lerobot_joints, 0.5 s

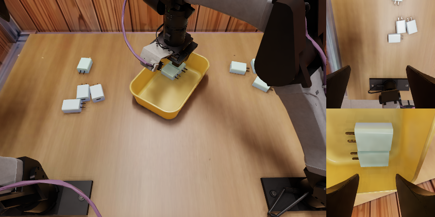R joints 40 140 131 -77 1 -102, 406 -17 60, 6 4 -100, 61 79 7, 57. L joints 12 85 109 -88 5 11, 267 356 298, 45 0 -90, -1 -100 -1, 87. Camera -59 40 504, 51 -1 -86, -2 -100 1
{"right_j1.pos": 40.1, "right_j2.pos": 140.1, "right_j3.pos": 131.2, "right_j4.pos": -76.8, "right_j5.pos": 0.5, "right_j6.pos": -102.2, "right_grip.pos": 65, "left_j1.pos": 11.9, "left_j2.pos": 85.1, "left_j3.pos": 109.4, "left_j4.pos": -88.4, "left_j5.pos": 5.2, "left_j6.pos": 10.9, "left_grip.pos": 100}

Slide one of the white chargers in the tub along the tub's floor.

{"right_j1.pos": 40.9, "right_j2.pos": 142.6, "right_j3.pos": 130.4, "right_j4.pos": -76.3, "right_j5.pos": 0.1, "right_j6.pos": -101.2, "right_grip.pos": 66, "left_j1.pos": 11.9, "left_j2.pos": 85.1, "left_j3.pos": 109.4, "left_j4.pos": -88.4, "left_j5.pos": 5.2, "left_j6.pos": 10.9, "left_grip.pos": 100}
